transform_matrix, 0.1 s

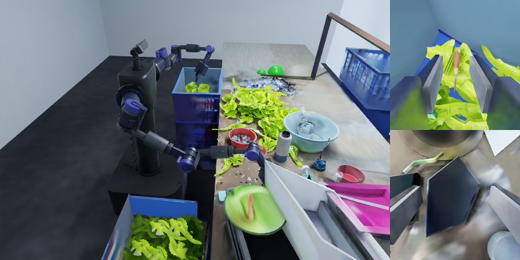R 852 -495 24, 53 -16 -84, -30 -96 -1, 67. L 258 699 153, -44 -25 -86, -49 87 0, 26. Camera 494 -1560 1135, -9 82 -56, 99 11 0
right matrix: 0.798 -0.296 0.525 0.852 -0.251 -0.955 -0.157 -0.495 0.548 -0.006 -0.836 0.024; gripper: 0.067
left matrix: -0.751 -0.490 -0.442 0.258 -0.420 0.871 -0.253 0.699 0.509 -0.004 -0.861 0.153; gripper: 0.026

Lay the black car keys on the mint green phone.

right matrix: 0.800 -0.294 0.523 0.852 -0.248 -0.956 -0.158 -0.495 0.546 -0.004 -0.838 0.021; gripper: 0.068
